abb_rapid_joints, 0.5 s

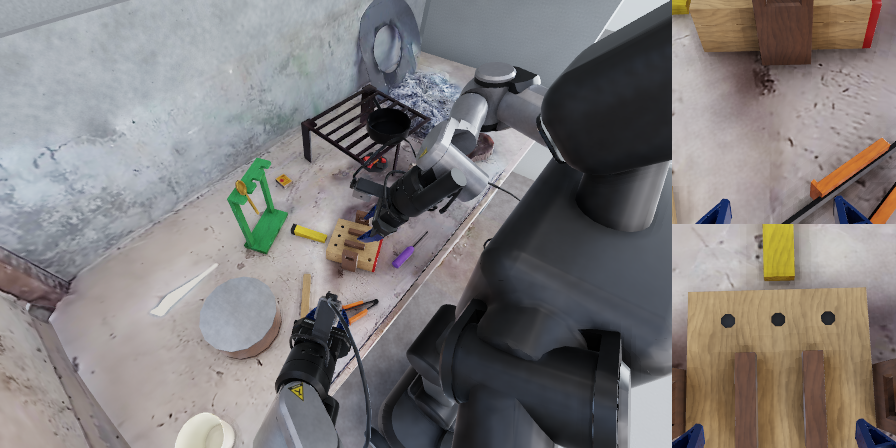R joints -82 -42 70 -131 -53 88 -8, 338 11 116, 45 21 -87, 41 -91 -1, 64. L joints 30 65 10 -123 -67 -47 -14, 264 220 72, 36 -74 -57, -90 -43 -1, 43. Camera 106 382 750, 38 -43 -82, -74 -67 0
T_ROB_R: MoveAbsJ [-82.5,-41.9,70.0,-130.6,-52.5,87.5,-7.5], vmax, fine, tool0;
T_ROB_R: g_MoveTo 64.1;
T_ROB_L: MoveAbsJ [30.2,64.9,9.8,-123.2,-67.0,-47.2,-13.5], vmax, fine, tool0;
T_ROB_L: g_MoveTo 43.5;

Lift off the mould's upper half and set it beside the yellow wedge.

T_ROB_R: MoveAbsJ [-83.6,-42.3,71.1,-130.6,-53.0,86.5,-6.8], vmax, fine, tool0;
T_ROB_R: g_MoveTo 64.5;
T_ROB_L: MoveAbsJ [24.0,67.2,4.1,-125.0,-69.4,-47.8,-16.1], vmax, fine, tool0;
T_ROB_L: g_MoveTo 44.4;
